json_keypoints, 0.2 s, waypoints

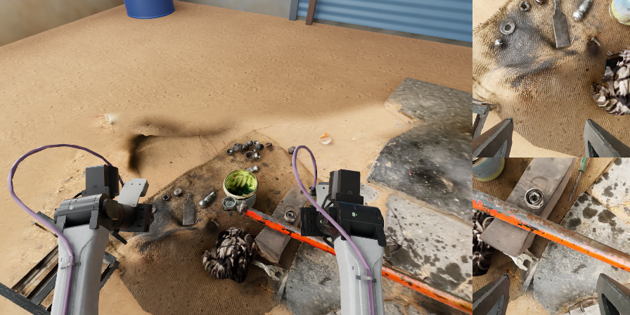R 284 -232 330, 47 0 -88, 0 -100 0, 64. L 282 245 331, 46 -3 -89, -3 -100 2, 50. Camera -44 -39 925, 69 4 -73, 4 -100 -2
{"right": {"points": [228.2, -231.8, 435.7, 284.2, -190.1, 329.4, 284.2, -274.2, 329.8]}, "left": {"points": [226.8, 248.7, 437.8, 280.9, 209.4, 332.1, 283.2, 279.7, 330.5]}}

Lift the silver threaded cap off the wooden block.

{"right": {"points": [249.3, -213.2, 405.8, 315.6, -180.5, 302.3, 304.6, -263.8, 303.1]}, "left": {"points": [225.6, 247.5, 432.8, 288.4, 196.2, 337.7, 298.5, 265.1, 332.8]}}
